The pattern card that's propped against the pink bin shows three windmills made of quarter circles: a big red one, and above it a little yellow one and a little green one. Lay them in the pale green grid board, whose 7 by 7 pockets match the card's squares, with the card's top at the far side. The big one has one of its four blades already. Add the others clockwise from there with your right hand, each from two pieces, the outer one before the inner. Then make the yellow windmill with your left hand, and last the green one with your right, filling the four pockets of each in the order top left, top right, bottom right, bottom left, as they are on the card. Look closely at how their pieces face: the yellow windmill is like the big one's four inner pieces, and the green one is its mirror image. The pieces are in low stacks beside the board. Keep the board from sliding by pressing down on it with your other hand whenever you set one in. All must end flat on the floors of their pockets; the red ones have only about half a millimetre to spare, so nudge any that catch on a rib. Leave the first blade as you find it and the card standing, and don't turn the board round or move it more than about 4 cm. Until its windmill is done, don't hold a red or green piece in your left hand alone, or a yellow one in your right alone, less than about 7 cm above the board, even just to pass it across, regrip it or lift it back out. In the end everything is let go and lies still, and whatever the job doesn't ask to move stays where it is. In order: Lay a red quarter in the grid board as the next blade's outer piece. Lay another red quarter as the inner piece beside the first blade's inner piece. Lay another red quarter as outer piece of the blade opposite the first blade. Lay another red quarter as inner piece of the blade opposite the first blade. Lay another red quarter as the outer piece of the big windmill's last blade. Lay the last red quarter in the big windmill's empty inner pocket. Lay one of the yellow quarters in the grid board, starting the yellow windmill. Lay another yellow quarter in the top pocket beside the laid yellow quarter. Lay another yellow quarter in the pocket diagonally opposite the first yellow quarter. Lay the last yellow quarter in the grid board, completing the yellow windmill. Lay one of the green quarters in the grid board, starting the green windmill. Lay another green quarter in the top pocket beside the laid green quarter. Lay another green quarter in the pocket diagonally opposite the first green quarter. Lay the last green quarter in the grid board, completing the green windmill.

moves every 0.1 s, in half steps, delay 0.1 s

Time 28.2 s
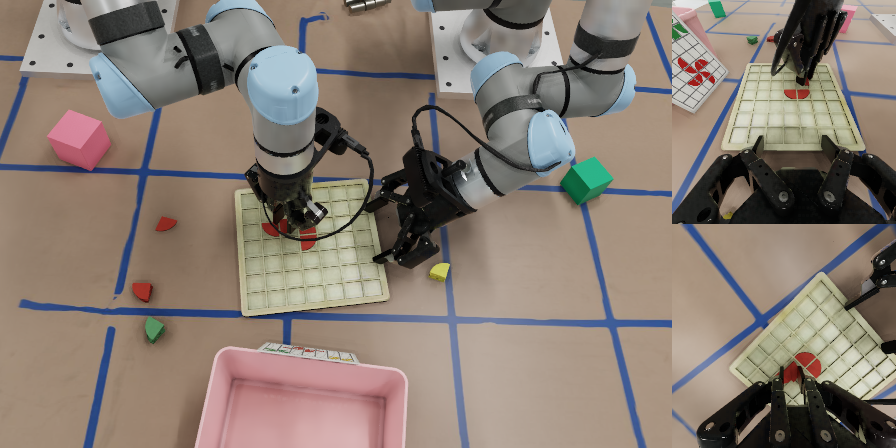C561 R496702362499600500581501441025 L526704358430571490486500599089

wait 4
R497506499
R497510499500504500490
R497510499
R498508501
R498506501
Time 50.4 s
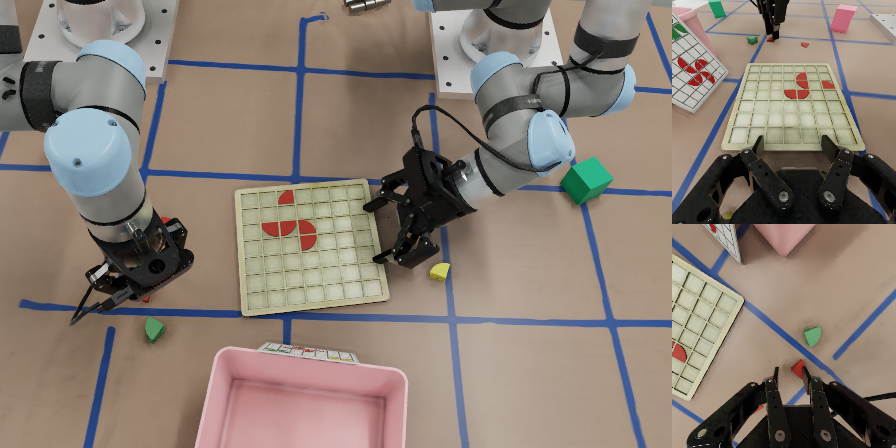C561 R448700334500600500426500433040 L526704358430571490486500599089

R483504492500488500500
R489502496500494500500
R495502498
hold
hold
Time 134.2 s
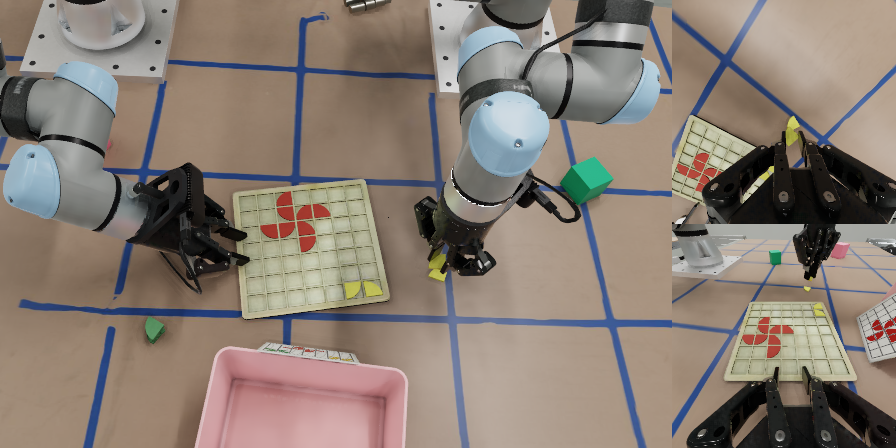C561 R481702350570571512516500401040 L552694344500600501568500427023

L462504493499438498490
L459506492499434498490
L457506493499430498490
L455508494499426498490
L454508495500424500490
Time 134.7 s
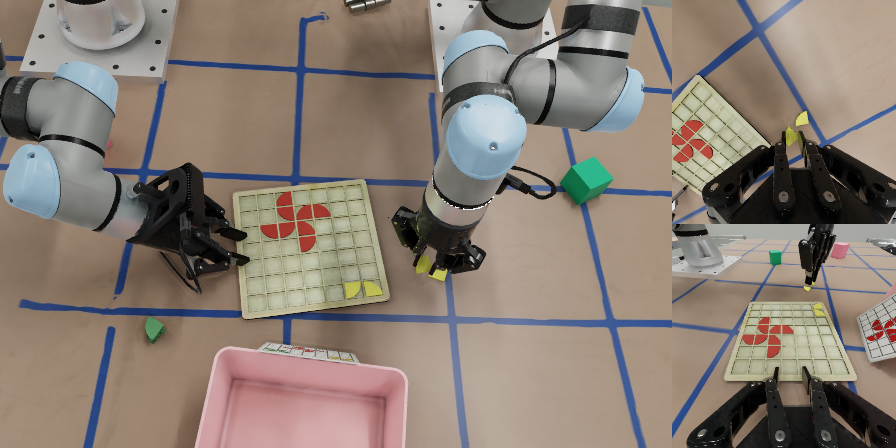C561 R481702350570571512516500401040 L547695343501600501589500454023

L452508496500422500490
L450508496498420501490
L449508495498418501490
L447508495497418499490
L448510497497418499490
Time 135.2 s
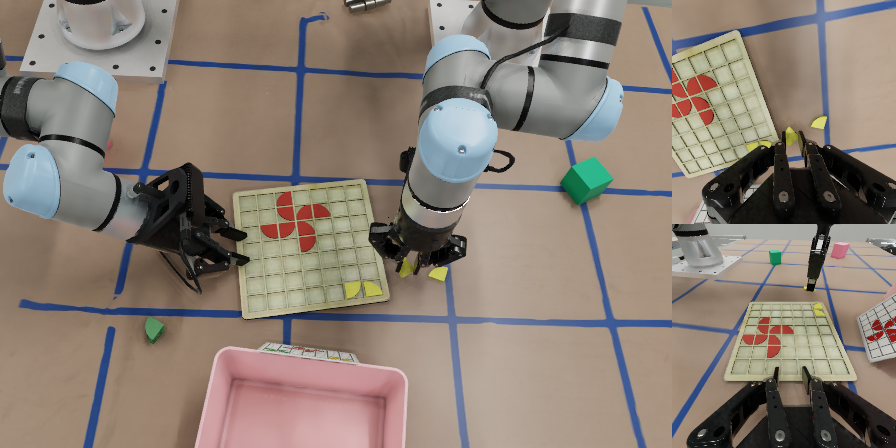C561 R481702350570571512516500401040 L540697343500600501600500494023

L448510497499418498490
L449510499500420500490
L449508499500422500490
L450508501498424501490
L452508500498428501490
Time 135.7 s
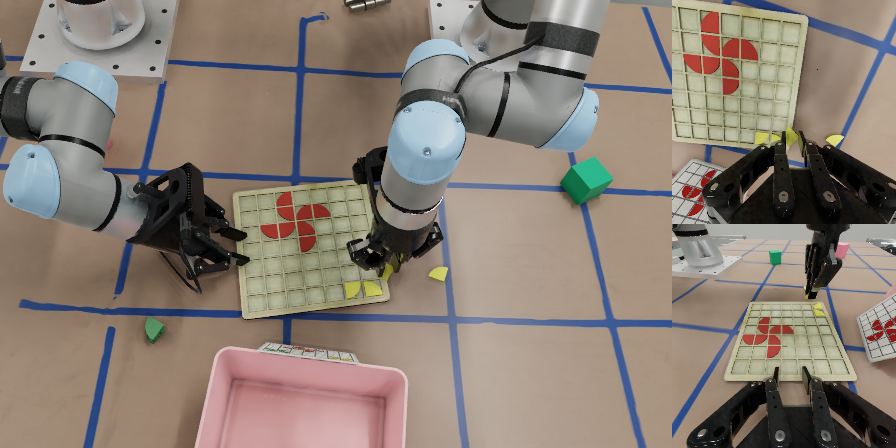C561 R481702350570571512516500401040 L532699343501600501593499536023

L452508502498430501490
L456508500498434501490
L459508501498440501490
L463506501498444501490
L465506500498450501490
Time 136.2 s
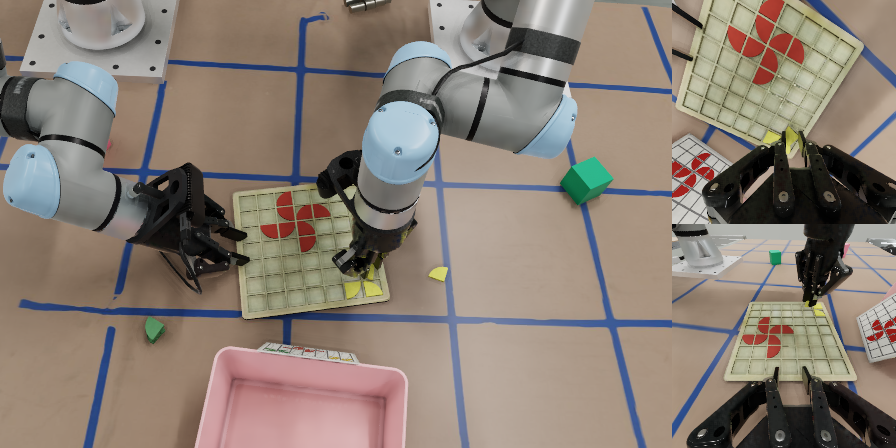C561 R481702350570571512516500401040 L526700343500600501575499566023

L470504501500458500490
L474504501500464500490
L479502498500472500490
L485502500500480500490
L489500500499488498490
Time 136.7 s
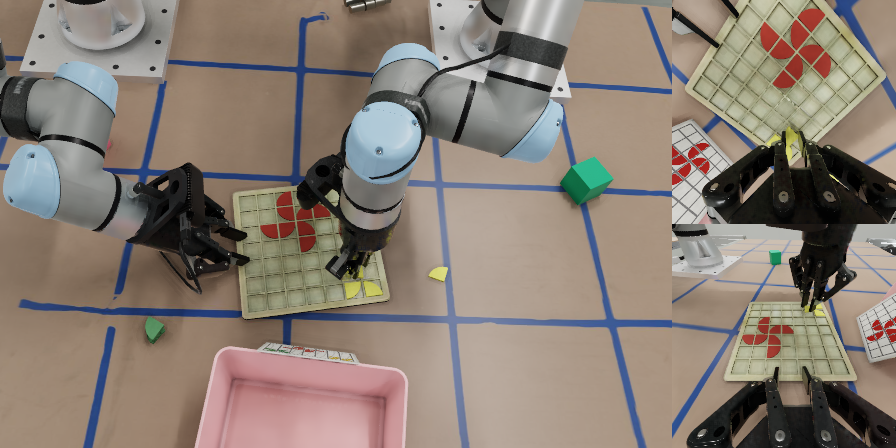C561 R481702350570571512516500401040 L522701343500600501561499579023

L493500499499492498490
L495500498
hold
hold
hold
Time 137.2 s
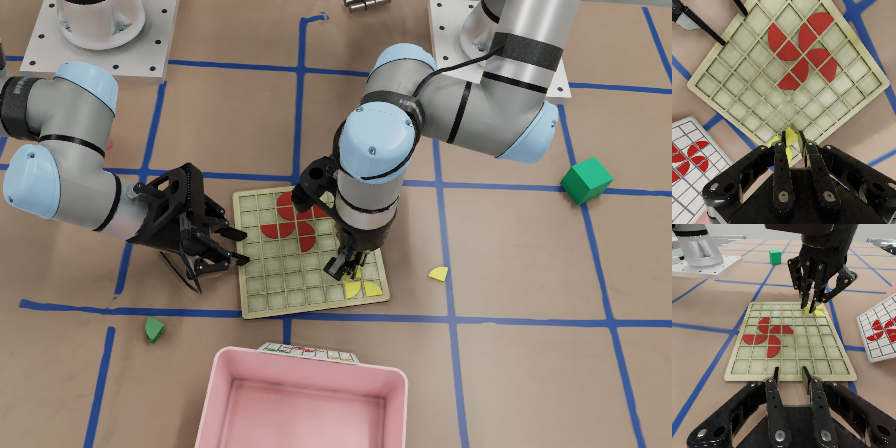C561 R481702350570571512516500401040 L522701343501600501558499581023

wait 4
L500504500
L500508500
L500508500
L500506500
L500504500
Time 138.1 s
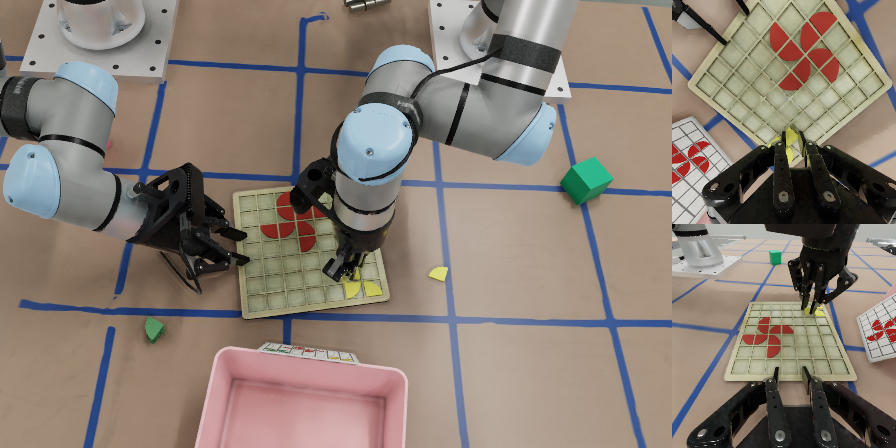C561 R481702350570571512516500401040 L521702343501600500558499581023

hold
L501502502501500502514
L501502502500500500509
L501502502500500500509
L500500500500500500509
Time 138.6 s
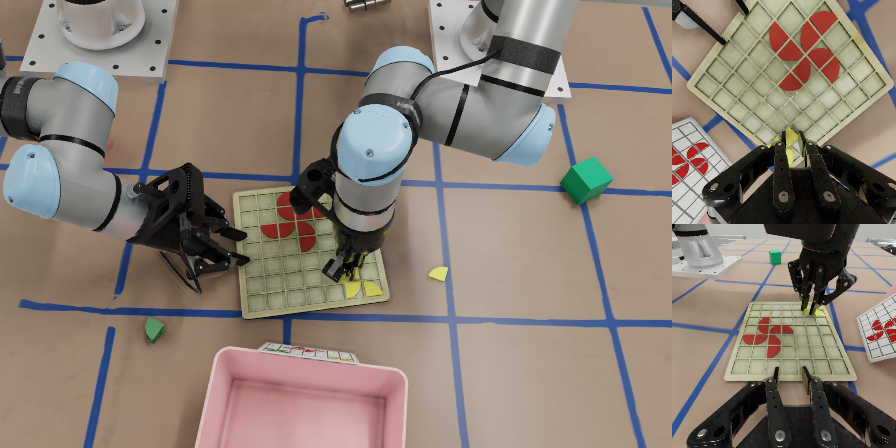C561 R481702350570571512516500401040 L521702343500600500558499581028

L505500506
L510500513
L510500513
L509496509
L504496505
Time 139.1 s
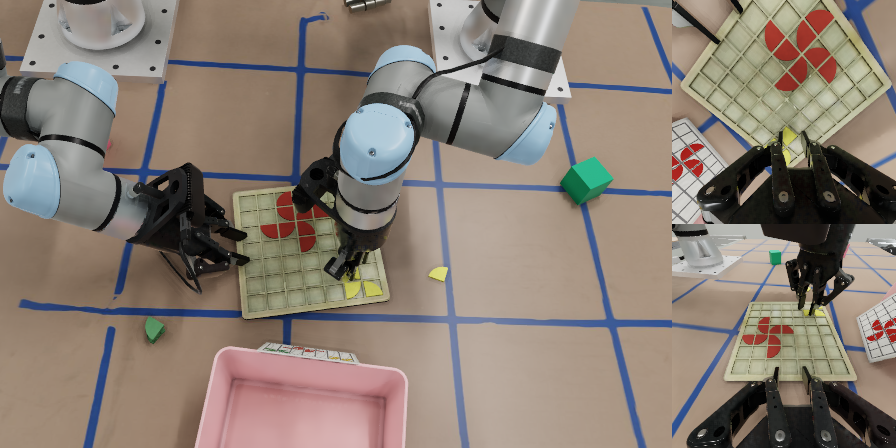C561 R481702350570571512516500401040 L522703345500600501558499581032

L503496501
hold
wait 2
L500492500498500501507
L500488500500500500507
L500476500500500500507
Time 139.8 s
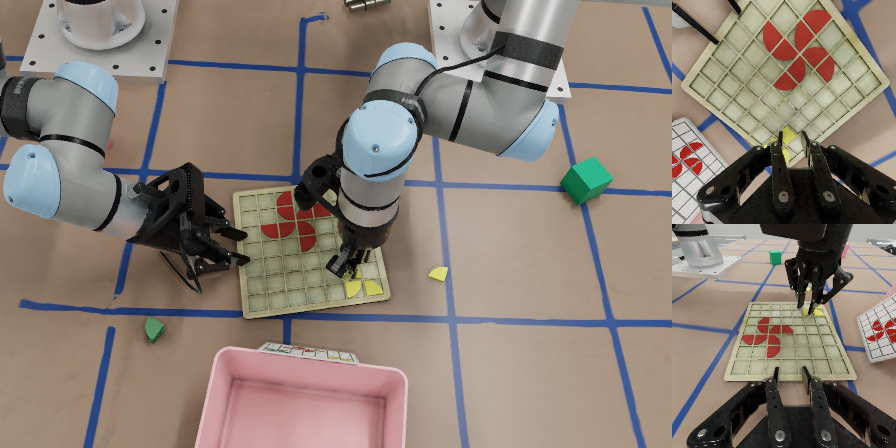C561 R481702350570571512517500401040 L523702345500600500558500581032

L500466500500500500507
L499452498
L499440498
L499452498
L499464498
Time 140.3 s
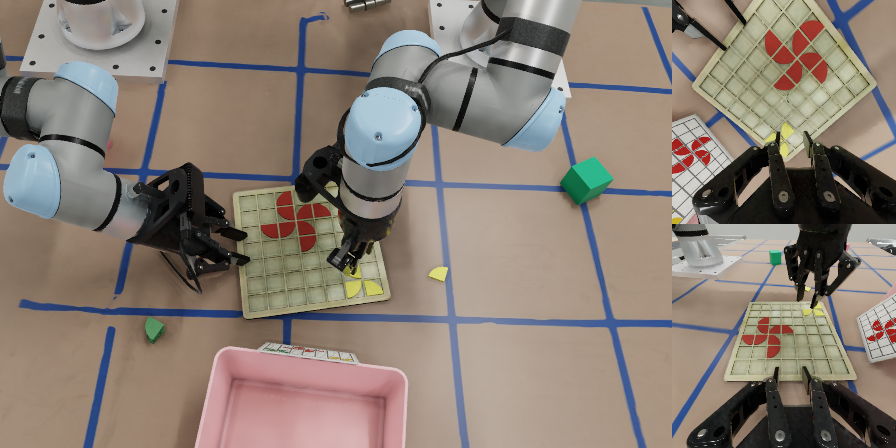C561 R481702350570571512517500401040 L523696345500600500558499581039

L499480498
L499488498
L499494498
L499496498
hold
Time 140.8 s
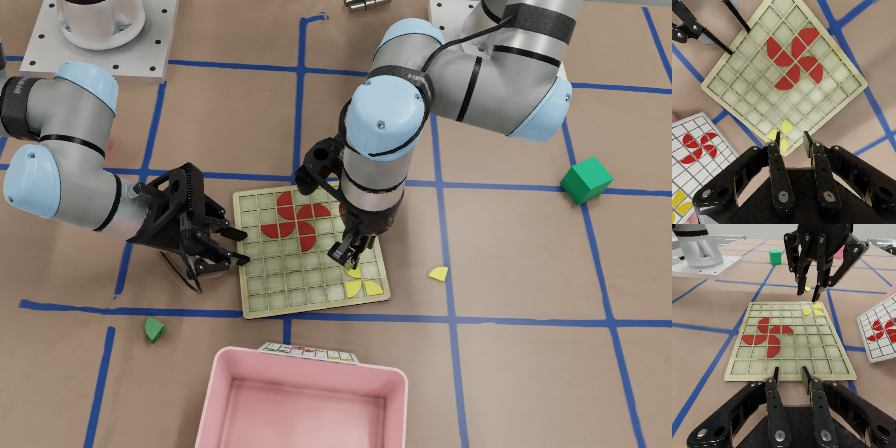C561 R481702350570571512517500401040 L523693345500600500558499581039

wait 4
L504504498500496500500
L516506497500482500500
L537512494500464500500
L560518492500442500500
L582524491500422500500
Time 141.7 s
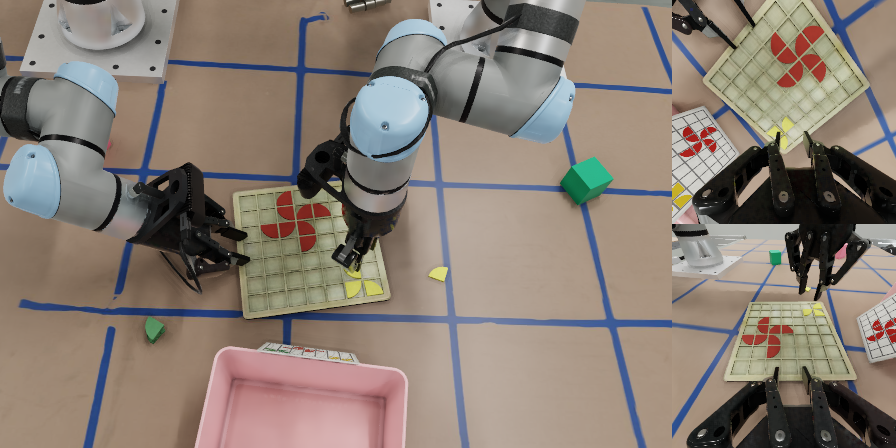C561 R481702350570571512517500401040 L525694344500600500550500586039

L600526492500404500500
L611528493500390500500
L617530497500384500500
L618530499500382500500
L614528503500386500500
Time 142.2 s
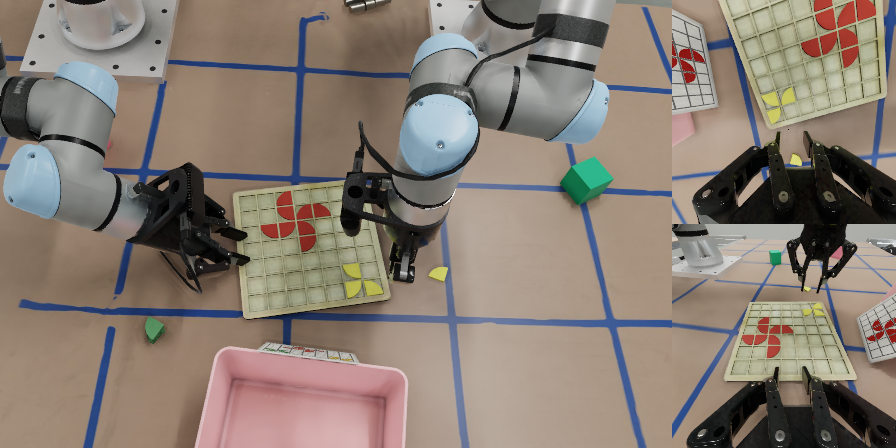C561 R481702350570571512517500401040 L541697343500600500500500600039

L603526504500396500500
L587522507500412500500
L564516506500434500500
L542512505500456500500
L524508504500474500500
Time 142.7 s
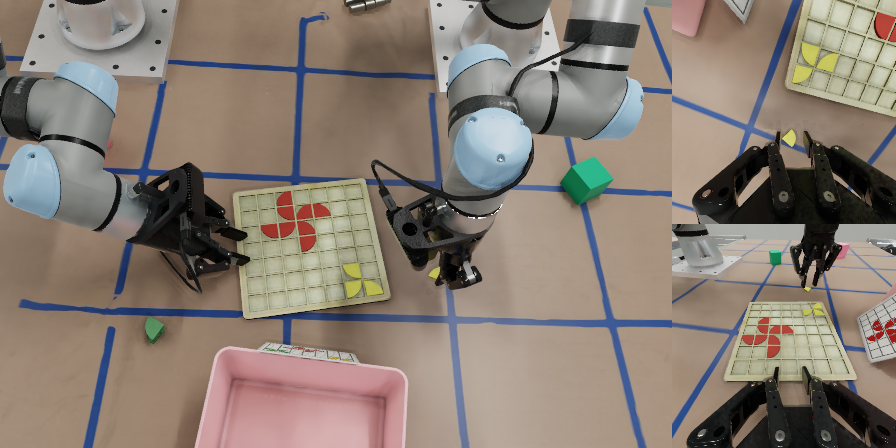C561 R481702350570571512517500401040 L554701343500600500454500589039

L512504503500486500500
L508502503500494500500
L503502503
hold
hold
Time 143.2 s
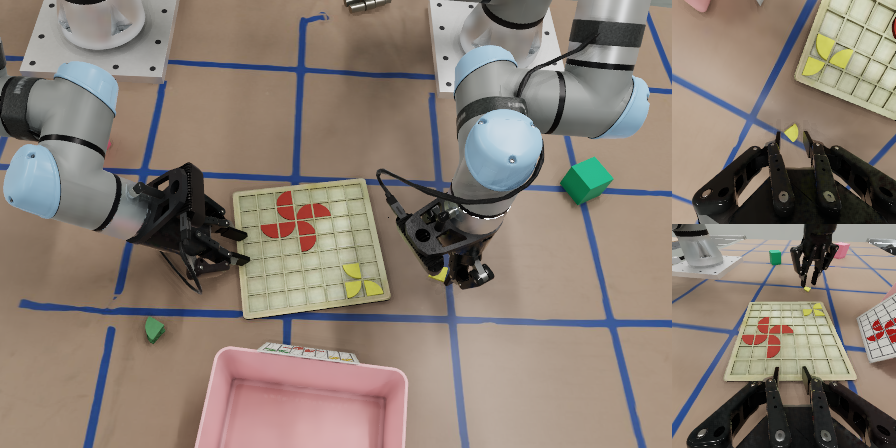C561 R481702350570571512517500401040 L556701344500600500449500586039

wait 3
L499504498500506500500
L498514496500516500500
L498518496500520500500
L498518496500518500500
L499514498500512500500
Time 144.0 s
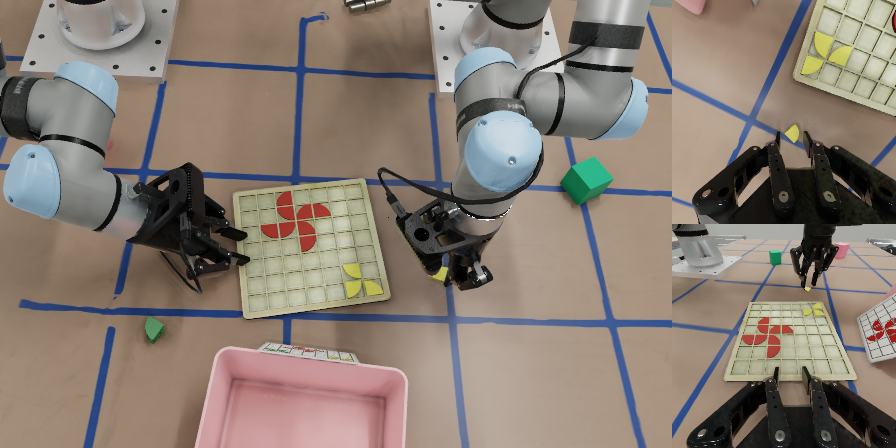C561 R481702350570571512517500401040 L556702343500600500454500589039

L498510501500508500500
L498506501
L498504501
hold
hold
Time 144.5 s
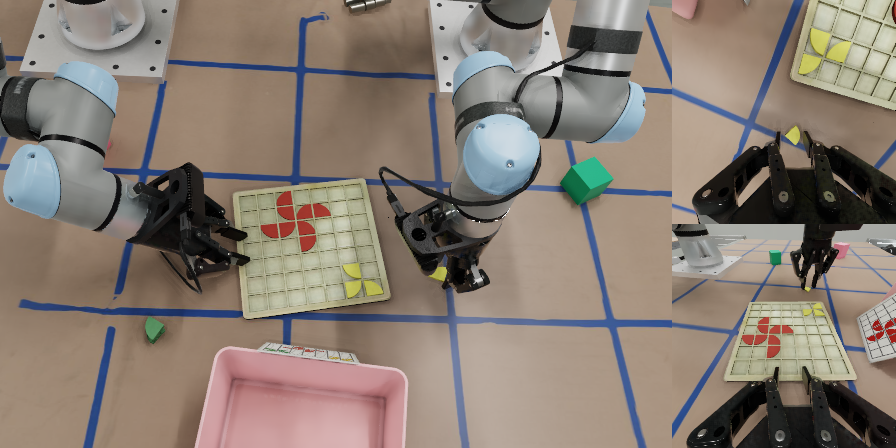C561 R481702350570571512517500401040 L556703343500600500457500590039

hold
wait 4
L500500500500500500461
L500500500500500500461
L500500500500500500461
hold
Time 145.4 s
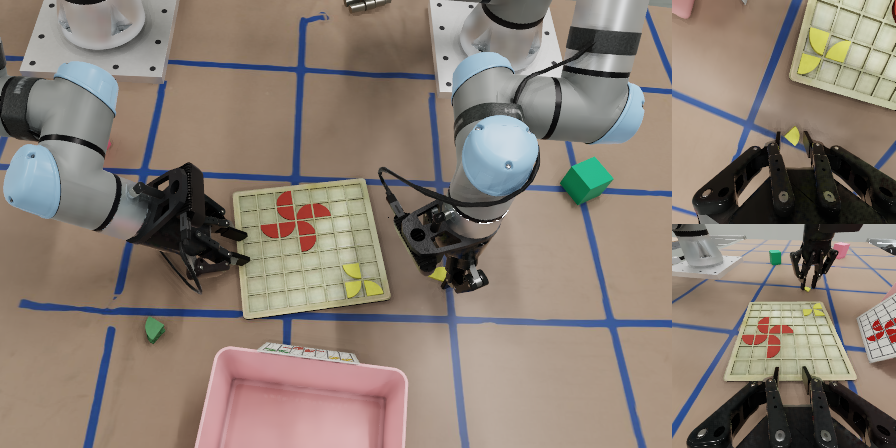C561 R481702350570571512517500401040 L556704343500600500457500591024

L500500500500500500476
L500500500500500500478
L500494500500500500478
L500490500500500500478
L500476500
L502464499
L501450497
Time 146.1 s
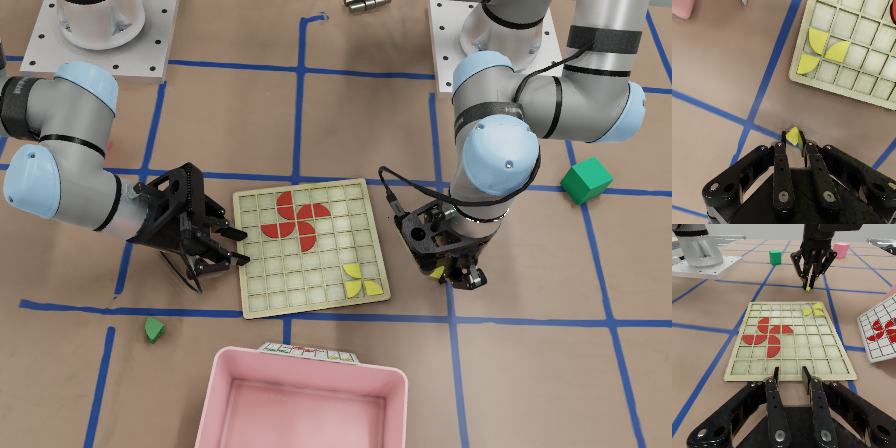C561 R481702350570571512517500401040 L556702344500600500457500590023

L501438497
L501450497
L502462499
L500478500
L500486500
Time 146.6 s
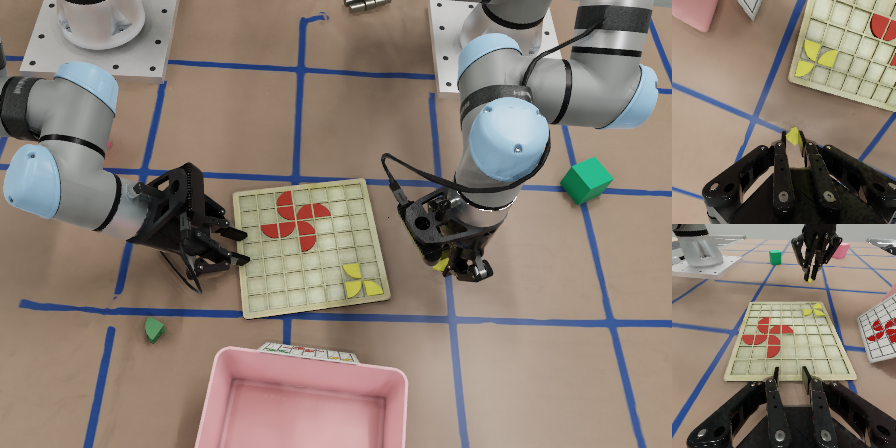C561 R481702350570571512517500401040 L556696344500600500457500590023

L502492499
L501494497
hold
hold
hold
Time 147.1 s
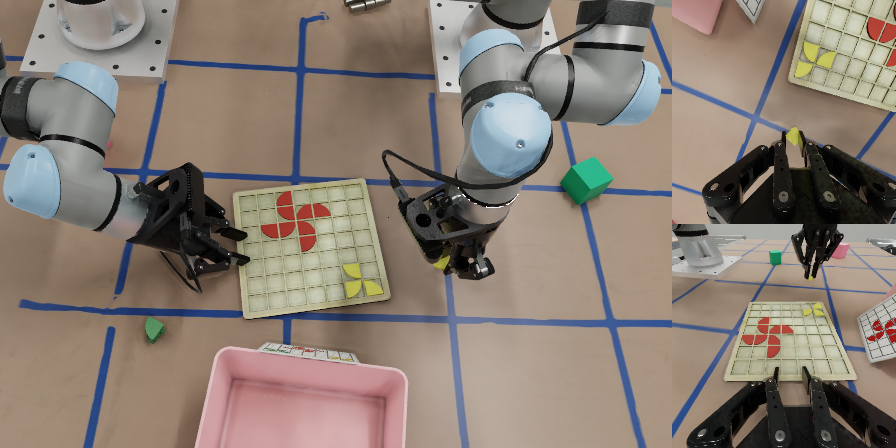C561 R481702350570571512517500401040 L556694343500600500457500591023

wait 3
L496502502500498500490
L485506500500490500490
L467508500500482500490
L446514498500470500490
L428518496502460499490
L413522498502452499490
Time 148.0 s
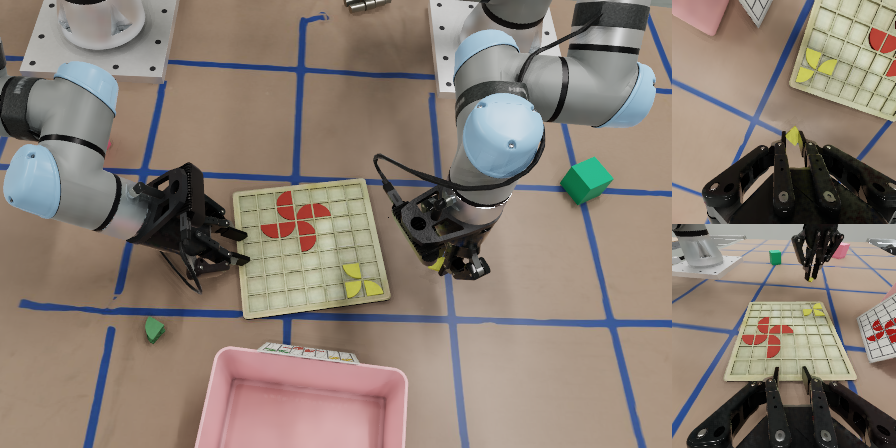C561 R481702350570571512517500401040 L551695343500600500450500586023

L403524498502446499490
L398528502500444500490
L397528505500444500490
L404526506500450500490
L417522507500456500490
